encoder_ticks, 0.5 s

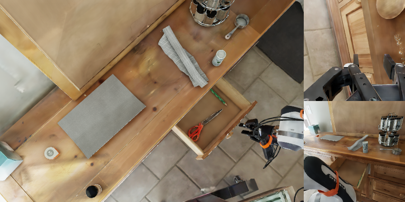R joints -56 50 9 -123 68 140 -46, 396 -227 -228, 45 54 -71, 77 17 62, 42. Camera 356 275 1160, 23 -8 -97, -31 -95 0
1414,2611,2148,653,2824,3646,1520,42

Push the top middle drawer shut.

1416,2604,2148,644,2820,3648,1528,42
